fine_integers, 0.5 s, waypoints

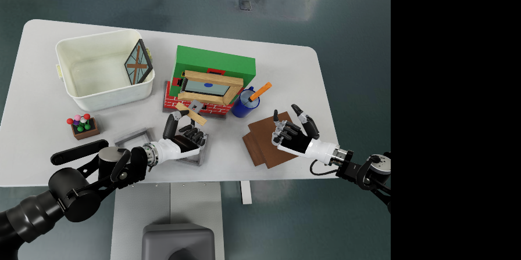R 448 -184 224, 95 26 19, 9 35 -93, 49, tips -67 114 177, -73 181 191, -67 123 143, -86 121 132, -107 126 124. L 436 68 166, 97 -25 0, -18 -67 -72, 18, tips 31 116 190, 33 172 200, 40 128 150, 61 130 141, 82 136 135. Camera 195 170 748, 31 -19 -93, 0 -98 20
44823,-18374,22400,-9820,10353,-8221,4853,-6655,11423,17698,-7332,18083,19149,-6651,12289,14313,-8639,12119,13244,-10722,12577,12387,43623,6821,16600,-17162,10062,-19079,1822,3108,11626,19039,3344,17217,19972,3978,12835,14981,6053,13015,14079,8150,13555,13464

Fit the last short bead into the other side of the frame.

44805,-18382,22397,-9804,10346,-8199,5117,-6608,11569,17668,-7333,17925,19167,-6651,12289,14313,-8639,12119,13244,-10722,12577,12387,44413,7504,17372,-21264,6721,-18362,0,3108,11636,19038,3345,17185,19968,3978,12835,14981,6053,13015,14079,8150,13555,13464
